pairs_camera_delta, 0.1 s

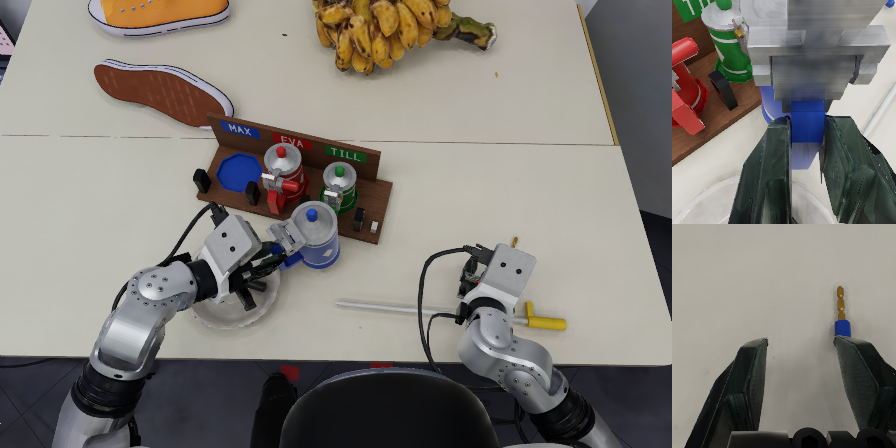R 231 62 649, 30 -50 81, 92 37 -12, 40. L -79 39 594, 73 -24 64, 55 76 -34, 14. Camera 678, 0 -39 -92

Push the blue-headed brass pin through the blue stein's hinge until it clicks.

R: position x=+11 y=+16 z=+6 rotation rx=-1.5 ry=+2.0 rz=+3.0 grip=+1 | L: position x=+0 y=+0 z=+0 rotation rx=+0.0 ry=+0.0 rz=+0.0 grip=-14
